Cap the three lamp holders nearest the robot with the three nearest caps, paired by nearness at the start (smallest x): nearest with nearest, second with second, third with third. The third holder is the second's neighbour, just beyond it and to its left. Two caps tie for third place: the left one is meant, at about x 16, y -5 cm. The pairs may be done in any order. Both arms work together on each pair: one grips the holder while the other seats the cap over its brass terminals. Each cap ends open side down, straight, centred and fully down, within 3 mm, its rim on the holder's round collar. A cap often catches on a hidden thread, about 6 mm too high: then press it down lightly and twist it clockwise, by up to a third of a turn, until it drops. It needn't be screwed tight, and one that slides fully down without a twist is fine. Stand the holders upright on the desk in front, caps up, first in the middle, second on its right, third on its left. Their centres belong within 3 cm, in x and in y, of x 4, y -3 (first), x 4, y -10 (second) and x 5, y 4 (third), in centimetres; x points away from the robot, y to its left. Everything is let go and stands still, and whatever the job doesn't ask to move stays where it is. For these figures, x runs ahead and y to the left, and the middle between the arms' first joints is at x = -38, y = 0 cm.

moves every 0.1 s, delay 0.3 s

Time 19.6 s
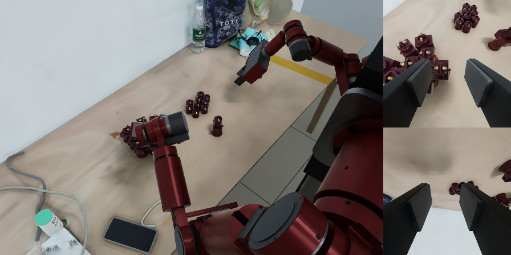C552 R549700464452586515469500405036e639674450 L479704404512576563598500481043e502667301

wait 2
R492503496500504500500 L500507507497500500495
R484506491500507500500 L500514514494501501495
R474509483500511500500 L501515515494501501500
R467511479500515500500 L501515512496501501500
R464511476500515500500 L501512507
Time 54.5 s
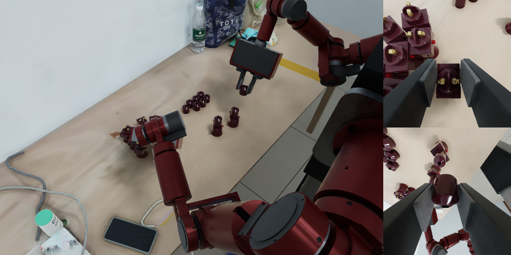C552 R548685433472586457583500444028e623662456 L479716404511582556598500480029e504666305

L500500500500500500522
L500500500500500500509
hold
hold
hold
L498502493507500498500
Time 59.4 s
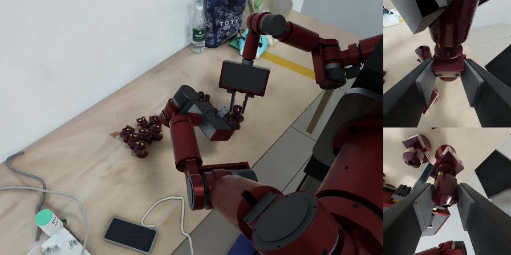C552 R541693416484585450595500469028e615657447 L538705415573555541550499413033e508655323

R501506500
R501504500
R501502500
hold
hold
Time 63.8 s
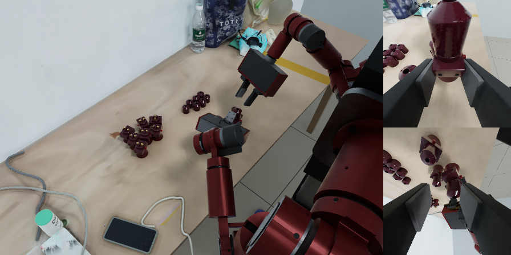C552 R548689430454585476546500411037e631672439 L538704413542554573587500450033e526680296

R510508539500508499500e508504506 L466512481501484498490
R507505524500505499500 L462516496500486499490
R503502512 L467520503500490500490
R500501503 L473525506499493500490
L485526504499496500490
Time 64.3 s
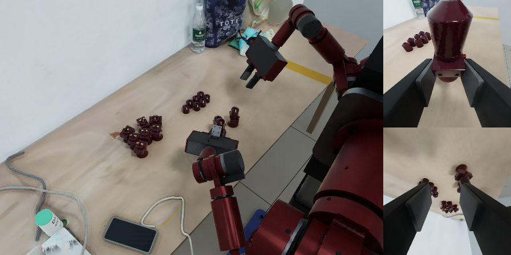C552 R555694453452586485530500405037e636675445 L521708404521551583597500476033e533685284

L497525501
L500518499
L500510499
L500505500
hold
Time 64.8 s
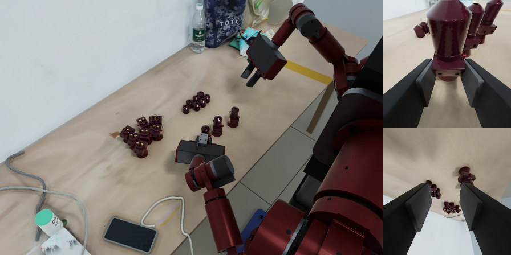C552 R555694454452587485530500404037e637675446 L514721405515551584598500482033e533684284

hold
hold
L500500499500500500514
L500500499500500500510
hold
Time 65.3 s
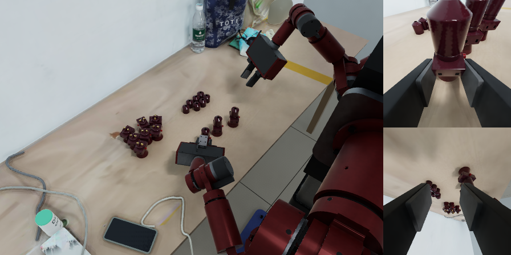C552 R555694454452587485530500404037e637675446 L514722406515551584598500482033e533684284

hold
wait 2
L499490494
L498480489
L496471479
L495464470
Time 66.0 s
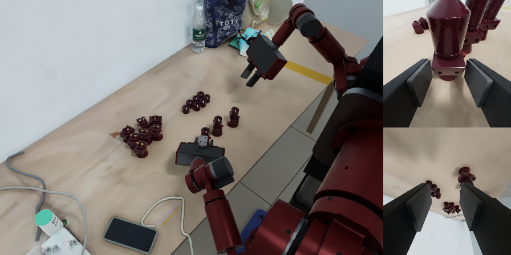C552 R555694454452587485530500404037e637675446 L514720404515552584598500482043e533685282

L496471475
L496479482
L498490490
L499498498
hold
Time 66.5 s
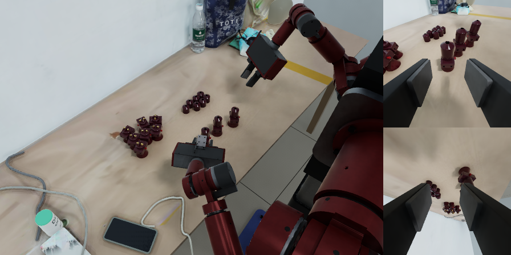C552 R555694454452587485530500404037e637675446 L511705392515552584598500482043e533685276

hold
hold
hold
hold
hold
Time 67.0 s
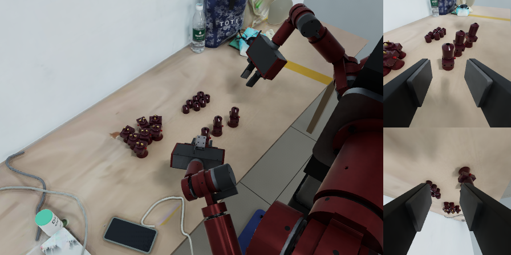C552 R555694454452587485530500404037e637675446 L511704392515551584598500482043e532685274

hold
hold
hold
hold
hold
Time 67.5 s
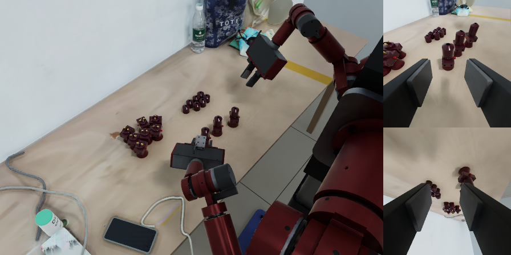C552 R555694454452587485530500404037e637675446 L511704392515551584598500482043e532685274

hold
hold
hold
hold
hold
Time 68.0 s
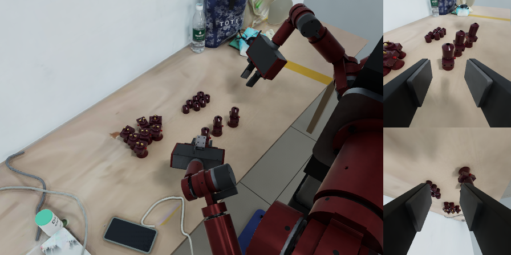C552 R555694454452587485530500404037e637675446 L511704392515551584598500482043e532685274

done
